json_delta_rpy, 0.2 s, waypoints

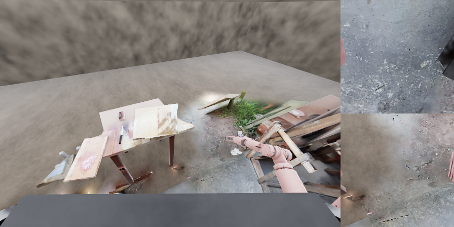R 575 -462 188, 73 -1 -68, 0 -100 2, 81. L -45 711 175, 1 0 -100, 43 -90 0, 81. Base. Camera 57 1 909, 73 0 -68, -1 -100 0

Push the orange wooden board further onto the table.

{"right": {"position": {"x": 0.2, "y": 0.0, "z": 0.2}, "rotation": {"roll": 0.0, "pitch": 0.0, "yaw": -0.1}}, "left": {"position": {"x": 0.0, "y": 0.1, "z": 0.1}}, "base": {"forward": 9.7, "left": -0.5, "turn_left": -1.1}}
